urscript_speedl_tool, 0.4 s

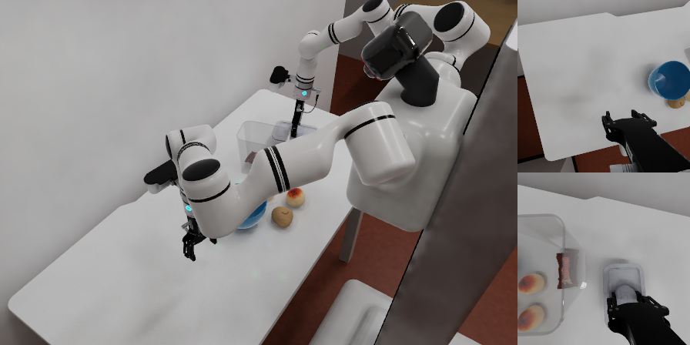R 132 932 1184, -7 100 3, 28 -1 96, 49. L -133 854 624, 0 100 -1, 68 0 73, 62. Camera 1006, 0 70 72, 100 0 0

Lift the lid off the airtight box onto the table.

speedl(in_tool([-0.005, 0.000, 0.041, 0.00, 0.00, 0.00]), a=5) # right
rq_move(225) # right
speedl(in_tool([0.000, 0.000, 0.000, 0.00, 0.00, 0.00]), a=5) # left
rq_move(0) # left
